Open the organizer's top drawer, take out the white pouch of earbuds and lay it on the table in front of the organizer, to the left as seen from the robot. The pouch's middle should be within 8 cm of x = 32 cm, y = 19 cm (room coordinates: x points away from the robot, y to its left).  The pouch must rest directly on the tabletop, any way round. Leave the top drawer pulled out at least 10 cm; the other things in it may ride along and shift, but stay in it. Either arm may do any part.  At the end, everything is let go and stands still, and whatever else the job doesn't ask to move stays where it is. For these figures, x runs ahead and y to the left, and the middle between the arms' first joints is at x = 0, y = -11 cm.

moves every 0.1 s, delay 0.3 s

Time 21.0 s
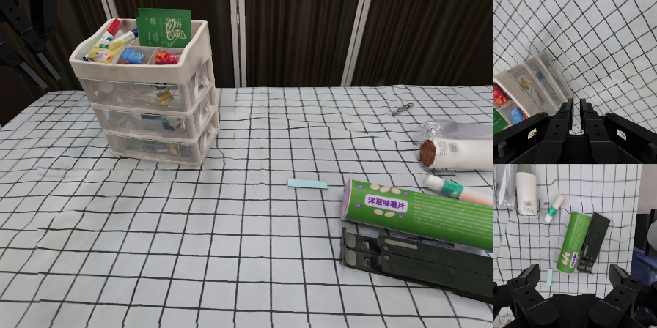C541 R567517314500600500498500400085e566432196 L439528323495591541428524436010e430440186

L514519511513527503500e427522517
L514519512513526504500
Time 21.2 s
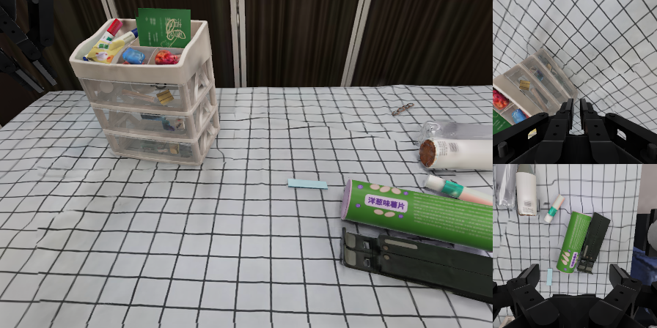C541 R567517314500600500498500400085e566432196 L438530324495590544421524443010e421441186

L511519512512524505500
L507521514510523507500
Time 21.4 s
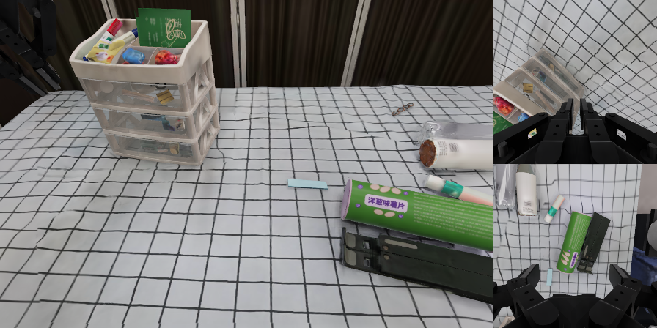C541 R567517314500600500498500400085e566432196 L439533326500585552412525459010e407445189

L503525517508523509500e516458565
L500530522507522511500
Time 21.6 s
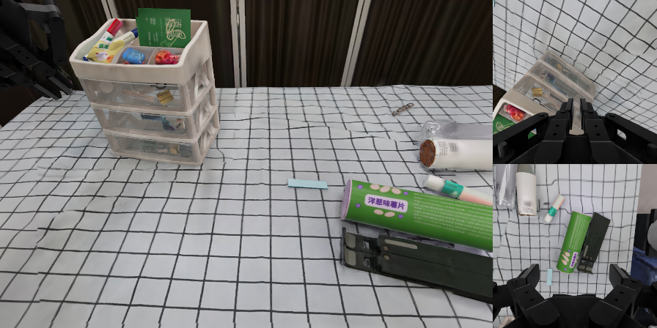C541 R567517314500600500498500400085e566432196 L440534328504582557408526469010e404446191

L498533527506521512500
L500533531505521512500e472488583
